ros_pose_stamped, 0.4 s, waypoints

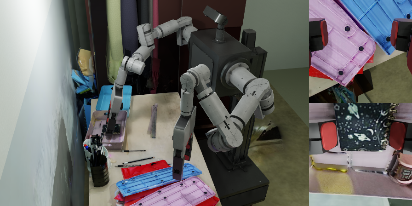R 589 -141 22, 25 -8 -96, 28 96 -1, 61. L 383 431 172, 0 -1 -100, -69 -72 1, 106. Camera 874 1408 1261, -29 -77 -56, -94 35 0
right_pose: {position: {x: 0.5892, y: -0.1408, z: 0.0221}, orientation: {x: 0.139, y: 0.981, z: -0.024, w: 0.131}}
right_gripper: {position: 0.0611}
left_pose: {position: {x: 0.3828, y: 0.4306, z: 0.1716}, orientation: {x: 0.928, y: -0.371, z: 0.001, w: 0.006}}
left_gripper: {position: 0.1060}

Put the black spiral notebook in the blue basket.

right_pose: {position: {x: 0.5895, y: -0.1400, z: 0.0481}, orientation: {x: 0.139, y: 0.981, z: -0.024, w: 0.130}}
right_gripper: {position: 0.0500}
left_pose: {position: {x: 0.3828, y: 0.4304, z: 0.1716}, orientation: {x: 0.928, y: -0.372, z: 0.001, w: 0.006}}
